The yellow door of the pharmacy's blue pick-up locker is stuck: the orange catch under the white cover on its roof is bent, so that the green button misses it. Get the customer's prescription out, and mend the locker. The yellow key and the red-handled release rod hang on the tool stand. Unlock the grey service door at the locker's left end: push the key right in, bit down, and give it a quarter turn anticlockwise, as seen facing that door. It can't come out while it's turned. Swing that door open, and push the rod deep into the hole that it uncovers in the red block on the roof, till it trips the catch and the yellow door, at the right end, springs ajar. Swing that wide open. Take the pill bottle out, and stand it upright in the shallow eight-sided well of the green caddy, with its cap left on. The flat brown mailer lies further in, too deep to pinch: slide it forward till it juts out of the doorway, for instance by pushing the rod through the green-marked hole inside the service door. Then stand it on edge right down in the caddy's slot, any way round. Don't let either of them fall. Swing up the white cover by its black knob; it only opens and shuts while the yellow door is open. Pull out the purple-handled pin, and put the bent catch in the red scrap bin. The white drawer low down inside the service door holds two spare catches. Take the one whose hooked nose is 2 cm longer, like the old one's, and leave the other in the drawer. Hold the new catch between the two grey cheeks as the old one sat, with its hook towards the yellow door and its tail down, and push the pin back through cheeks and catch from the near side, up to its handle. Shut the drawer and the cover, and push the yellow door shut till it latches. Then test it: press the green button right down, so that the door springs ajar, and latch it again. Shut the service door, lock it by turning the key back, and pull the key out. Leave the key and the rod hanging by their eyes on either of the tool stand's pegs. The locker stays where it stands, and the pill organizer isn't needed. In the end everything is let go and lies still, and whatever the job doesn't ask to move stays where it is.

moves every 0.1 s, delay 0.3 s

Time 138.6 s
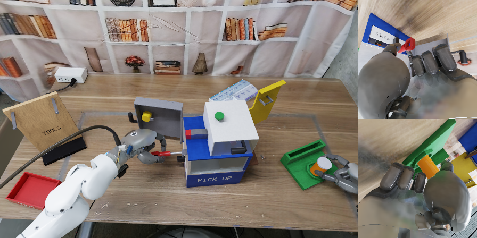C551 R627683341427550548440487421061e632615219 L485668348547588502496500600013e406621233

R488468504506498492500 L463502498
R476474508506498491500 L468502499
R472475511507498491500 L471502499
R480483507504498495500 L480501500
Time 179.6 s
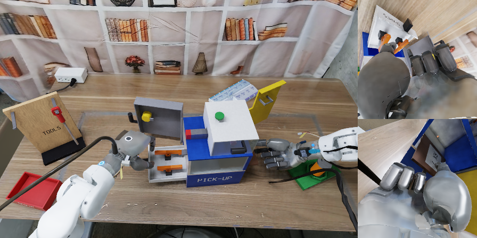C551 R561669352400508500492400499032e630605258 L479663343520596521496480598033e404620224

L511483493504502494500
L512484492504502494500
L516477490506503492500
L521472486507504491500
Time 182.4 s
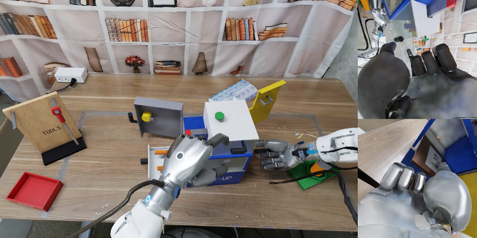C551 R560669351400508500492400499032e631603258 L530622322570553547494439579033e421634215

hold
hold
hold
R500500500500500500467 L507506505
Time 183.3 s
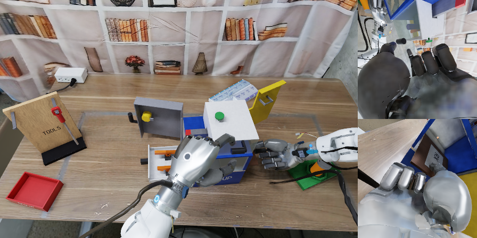C551 R560669351400508500492400499005e631602258 L534625324571553547494439579033e425637217

R529498504 L509506506
R526500504 L507505504
R526498505500500499498 L503501501
R530496505501498499498
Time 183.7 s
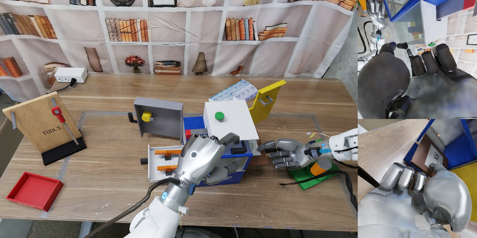C551 R573669352400508499492400499006e632600259 L538628327571553547494439579033e428639219

R527496507
R524489509505495495498
R525483511508490491498
R519483511506493494498
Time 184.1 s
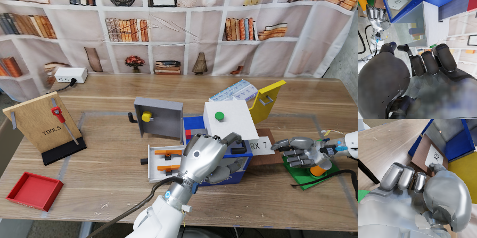C551 R582668353401510498490400499006e632597260 L539628327571553547494439579033e429640220

R517482512507493494498
R519483510508489491498
R521478514510487489498
R521477515511487490498
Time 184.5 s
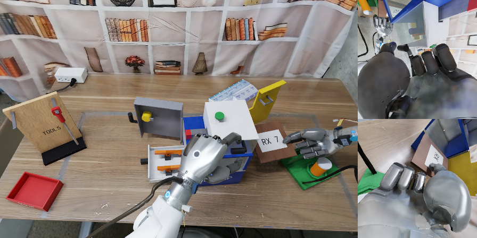C551 R591663356403520489481402489006e633593263 L539628327571553547494439579033e429640220

R518479513510486491498
R517482512510486490498
R515483512510486491498
R514483511510486491498
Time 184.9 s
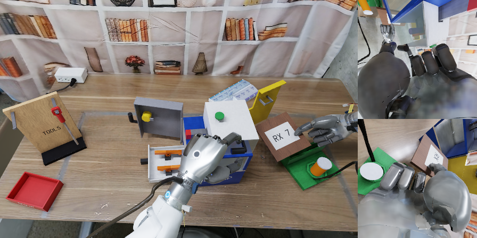C551 R600656360411537475470409472006e632588267 L539628327571553547494439579033e429640220

R513485510509486491498
R511485510509485492498
R509487509510485492498
R509488508510485492498
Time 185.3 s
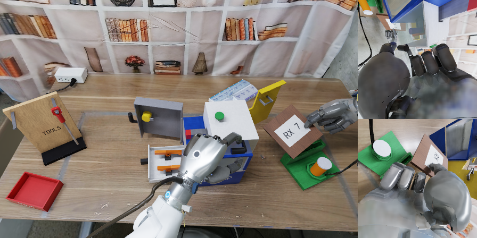C551 R608650364426555463465420451006e631584271 L539628327571553547494439579033e429640220

R508490507510485492498
R507491507510485493498
R506493506510484493498e498490505
R505495505510484493498e499490505
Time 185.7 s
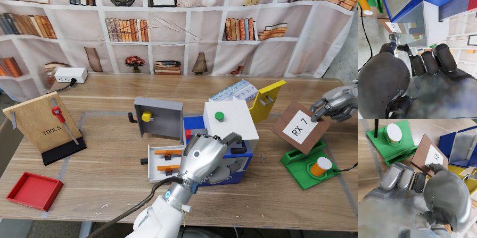C551 R611646367440567457468431435006e630581273 L539628327571553547494439579033e429640220

R505496503510485493498
R505498502510485494498
R504499502511485494498
R503500502511485495498
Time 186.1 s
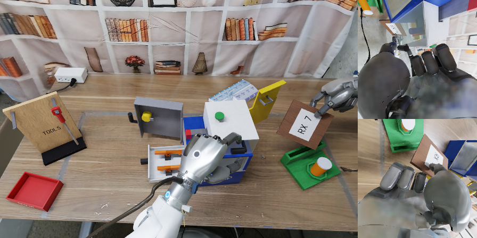C551 R613643369458579456479444420006e629578275 L539628327571553547494439579033e429640220

R501502499511485496498
R503504498512485496498
R503507495512485496498
R503507495512486497498
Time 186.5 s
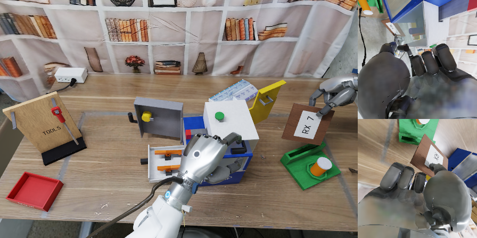C551 R614643370474589462494459409006e629578274 L539628327571553547494439579033e429640220

R505509493513487498498
R506510492514487498498
R510512488514488499498
R510510489513489501498
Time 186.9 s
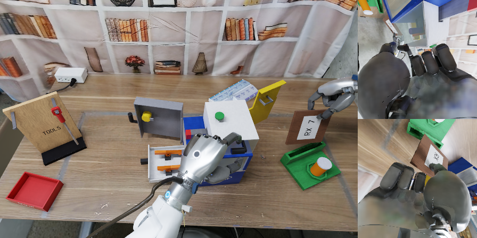C551 R615645368487597477515479403006e631579271 L539628327571553547494439579033e429640220

R509508491508493501498
R509505494506496501498
R508503496506497501498
R509504496505498501498
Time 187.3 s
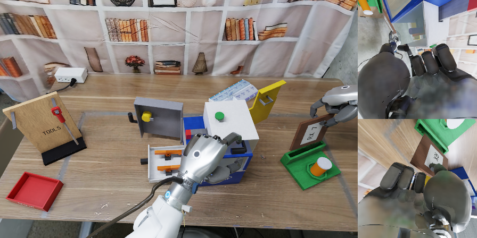C551 R618649365490599492529495404006e633581268 L539628327571553547494439579033e429640220

R508504496504498501498
R507503496504498501498
R506503497505498501498
R506503497505498501498
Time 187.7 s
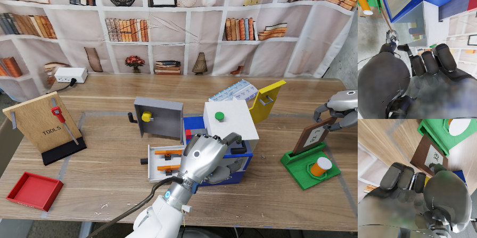C551 R620650363490599499534503406006e634582266 L539628327571553547494439579033e429640220

R505502498
R502500499
hold
hold
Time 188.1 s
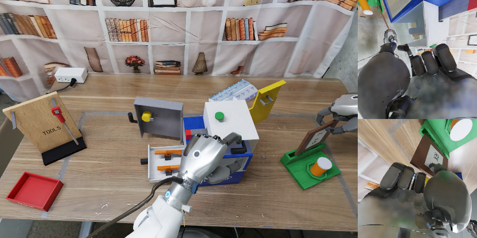C551 R622652361489599505537509407006e634582266 L539628327571553547494439579033e429640220

hold
hold
hold
hold
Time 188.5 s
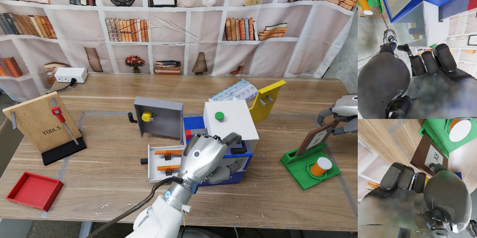C551 R623652361489599505537509407005e635582264 L539628327571553547494439579033e429640220

hold
R500503501502502501498 L500500500500501500465
R501506501504505502498 L500500500500501500465
R501510498503504502498 L498488508498500500489
R499512496501502501498 L498475515497500499489
R498510498 L498473516498500499489
R500509499 L497475520498499500490
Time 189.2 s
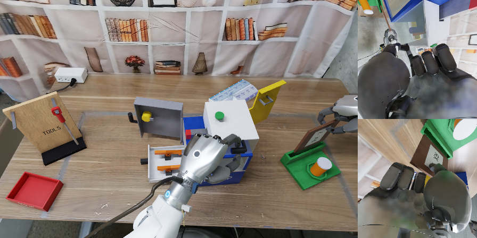C551 R623652362487599510532513406005e636583261 L539627327571553546495439579014e429640221

R500510499 L497474523497499500490
R500509500 L497477521
R500512499 L497480523497500500490
R500515499 L497479527497500500490
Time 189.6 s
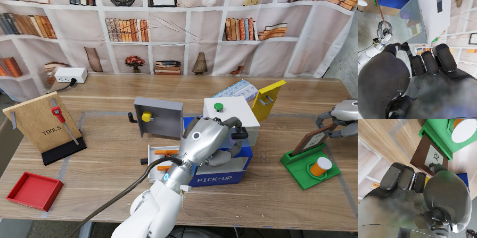C551 R623656361487599511531514406005e637584259 L539617333572554544494442581014e431640227

R499515498 L497482525498500500490
R500515499 L496484527497500500490
R500516500 L496484532496499500490
R500514499 L496487528
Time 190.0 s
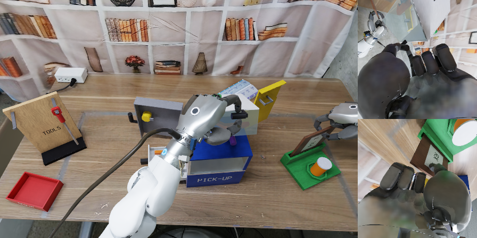C551 R623660361487598511531515406005e636586260 L538608342572555542494445583014e434641236

R499511498 L496490530498500500490
R500508498e499505498 L496491534497500500490
R500508498 L496493531497499501490
R499504499 L496496532497499501490
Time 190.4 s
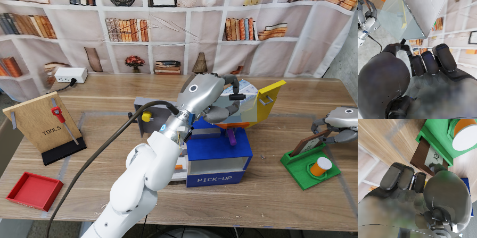C551 R623665362487598511531515406005e635588262 L538602353573556539494449586014e437639247

L496497536497500500490
L496499531497500500490
L496502531497500500490
L496504531497500500490
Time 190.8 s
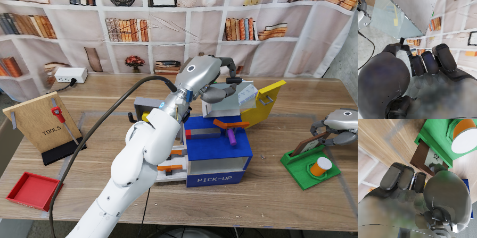C551 R623667361487599511531514406005e634589262 L537599364572558538493451587014e439636256

L496505530497500500490
L497504518
L497504514498499501490
L497505514
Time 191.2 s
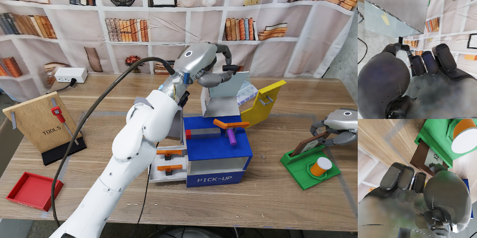C551 R623667361487599511531514406005e634589262 L536599377573559535494455589014e442632265

L497506515498500500490
L497505513
L498504508
L498504507
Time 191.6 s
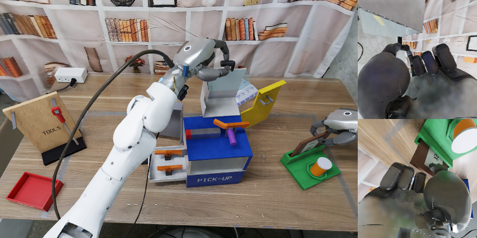C551 R623667361487599511531514406005e634589262 L536600382572560535494456589014e443631268

L498504507
L498504508498499500490
L498504508
L497504509
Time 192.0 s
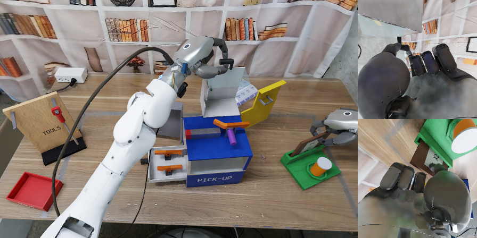C551 R623667361487599511531514406005e634589262 L535601385573560534494456590014e443629270

L498503506
L498502503
L498502501
L498502501
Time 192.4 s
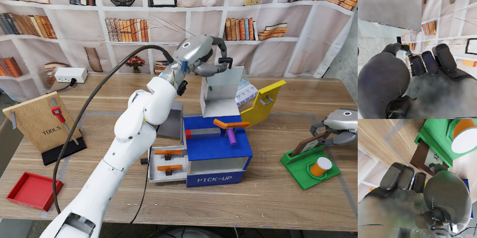C551 R623667361487599511531514406005e634589262 L535602387572560534493458590014e444629272

L498502501
L498501501
L498501501
L499501501
L499501501
L499501501
L499501501
L499501501
hold
R500500500500500500531 L499501501499500500521
R500500500500500500531 L499501501499500500521
R500500500501501500521 L499501501500500500514
R502498501 L502498498
R503498501 L502498498
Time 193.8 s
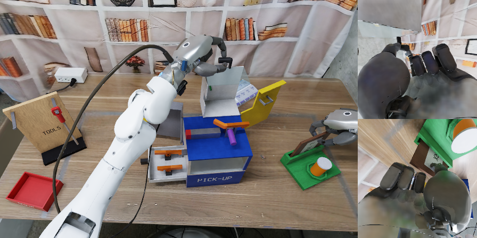C551 R623667361487599510531514406020e634589262 L535603388572561533493458591021e444628272

R502497503 L502499499
R500497502 L501498499
R502485500 L492491495
R504473498 L483484491
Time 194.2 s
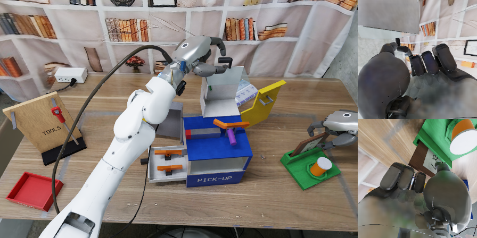C551 R623668361487599511530514406032e635589261 L534603388572561533493458591029e443628272

R497466500501497498500 L481484480497499503500
R487465502503493496500 L484490471494499505500
R485472503503494497500 L492491474496500504500
R481478503503493496500 L496499474495500505500
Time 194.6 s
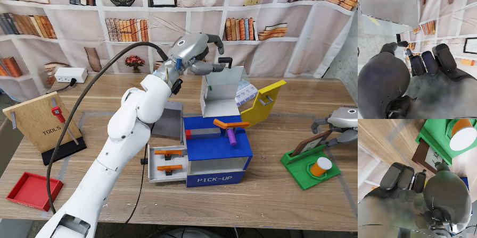C551 R624662360487599511530514406032e636587259 L531600385572562532494459591029e441628271

R475482504504491493500 L498507468492500507500
R470479505505489493500 L500507464492500508500
R470478503505489494500 L500512466492499508500
R471479502506489494500 L500517467491499508500
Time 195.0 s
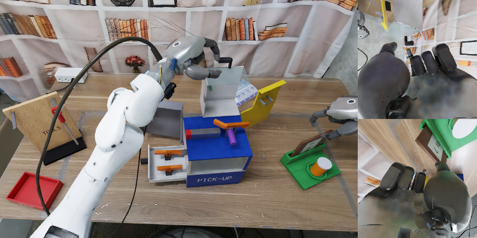C551 R616651361494599513542515411032e638582257 L527599373566571525497469595029e436629267

R471480501506488494500 L501520468491500508500
R472480499505489494500e499501502 L500523472492499508500
R471479497505489494500e499501503 L499527476491498508500
R470481496505488495500 L499530477491498507500
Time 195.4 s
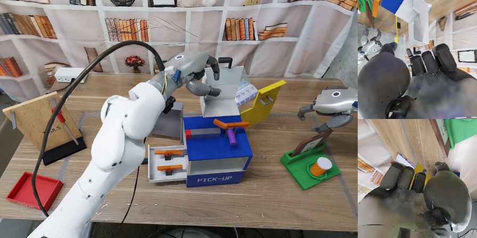C551 R606645362499598519555516418032e639580257 L526604361557580518498479598029e433630265

R471483494505488494500 L499532486491497507500
R470483493506488494500 L498535493490496507500
R472483493506488495500 L499534497490496507500
R472484490506488495500 L500519499495498504500
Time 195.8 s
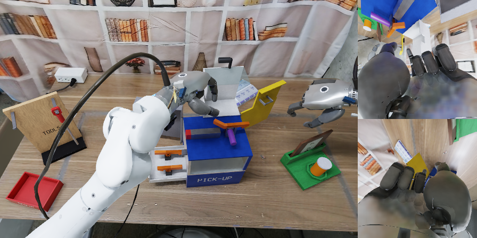C551 R594637361505596526570515430032e638580258 L525617352547588509496493600029e432629264

R469483488507487494500 L501505500
R474485489506488495500
R475487488506489496500
R471488486507487495500
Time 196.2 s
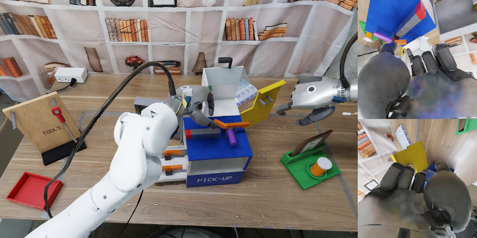C551 R583631357508593535582514445032e638578259 L524625351541591502493501600029e432629265

R474490486505489496500
R474491485506489496500
R471492483508487495500
R474493484506489496500e499505501
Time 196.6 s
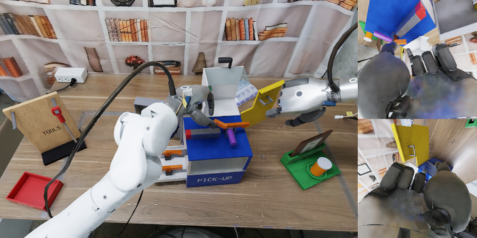C551 R574627353508590542590512458032e638578259 L524625351541591503493501600029e432629265

R474497483506489497500e499507500
R470499481508488496500
R474500482506489497500
R473502482506489497500
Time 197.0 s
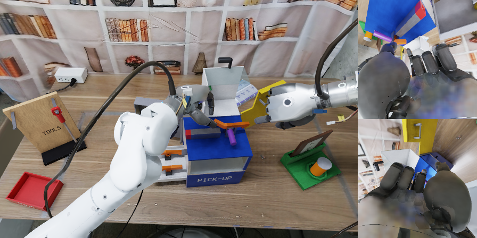C551 R564624347506585552596509473032e638578259 L524625351541591503493500600029e432629265

R473504483507489497500
R471505481507489497500
R484503489504494499500
R487504491503496499500
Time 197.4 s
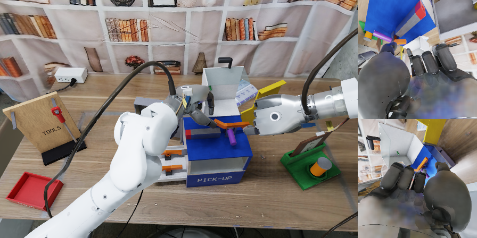C551 R553625340501579561599505491032e638580260 L524625351541591503493500600029e432629265

R488505492504496499500
R486506490503495499500
R488505492502496499500
R490504494502496499500
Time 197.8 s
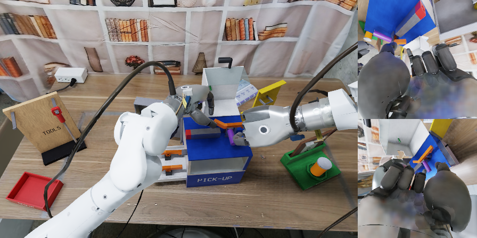C551 R547626337499575566600503499032e637581260 L524625351541591503493500600029e432629265

R492504494502497499500
R492504493502497500500
R492504494502497500500
R493504495501498499500
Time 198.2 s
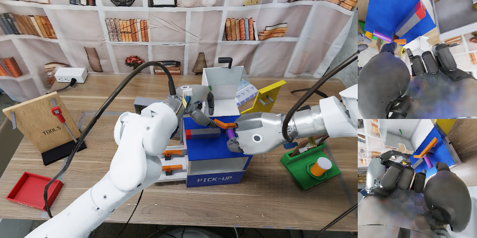C551 R544627335497573569600501503032e637582260 L524625351541591503493500600029e432629265

R494502496
R496501496
R498501497
R499501498
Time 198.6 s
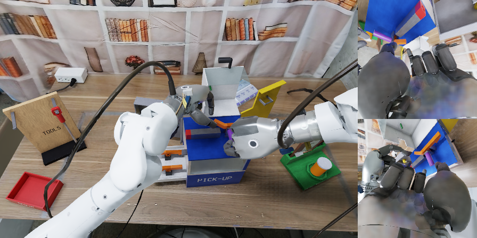C551 R541629334496571570600500506032e637583260 L524625351541591503493500600029e432629265

R499501498
hold
R499501499
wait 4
R499506506501499501500
R499511511502499501500
R499511509
R498510506
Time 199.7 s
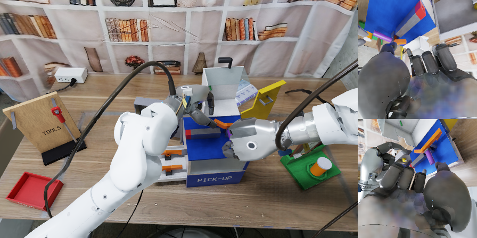C551 R540629334495571570600500507032e636584261 L524625351541591503493500600029e432629265

R499509507
R500509506
R500506504
R499505504
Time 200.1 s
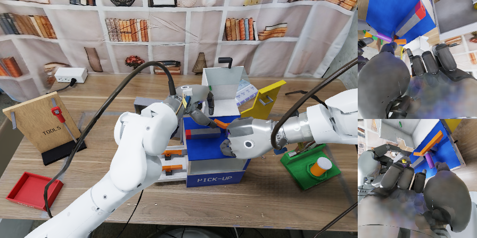C551 R540633337494570572600501508032e635586261 L524625351541591503493500600029e432629265

R499506505
R500507505
R500506505
R500504503
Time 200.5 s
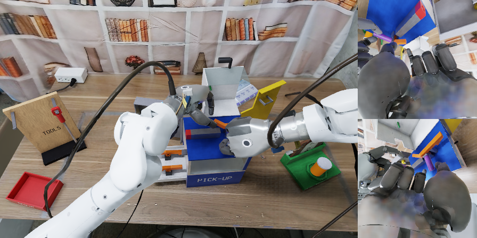C551 R540635339494570571600501508032e635588262 L524625351541591503493500600029e432629265

R500502501
hold
hold
R500501500501501500467
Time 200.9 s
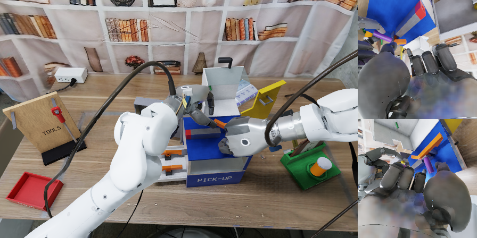C551 R540636341494570571600501508032e634589263 L524625351541591503493500600029e432629265

R500501500501501500467
R500501499500500500490
R500500499500500500490
R500500500500500500490
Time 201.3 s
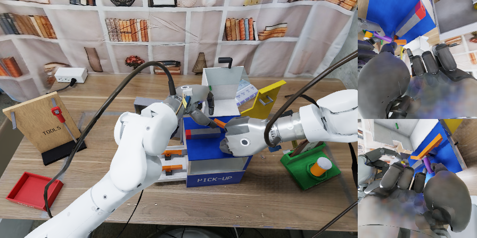C551 R540636341495569572600501507013e634589263 L524625351541591503493500600029e432629265

R500500493
R501500487
R501500485499499500490
R501499487
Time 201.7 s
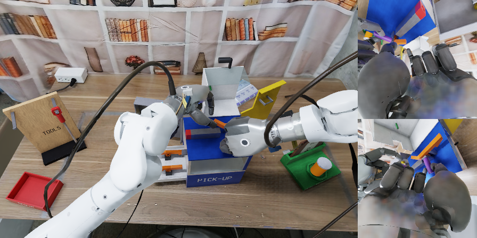C551 R540636341495569572600501507013e634589262 L524625351541591503493500600029e432629265

R500499490
R500500494
R501499496
R501498495
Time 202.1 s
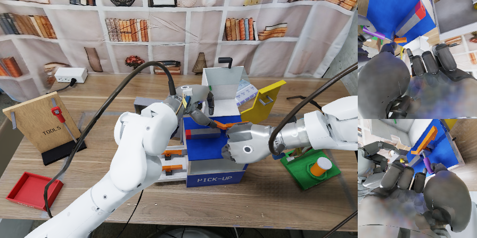C551 R540636335494570571600501508013e636587259 L524625351541591503493500600029e432629265

R501498494
R501499494500500500490e500504496
R500499496e499506498
R499499498
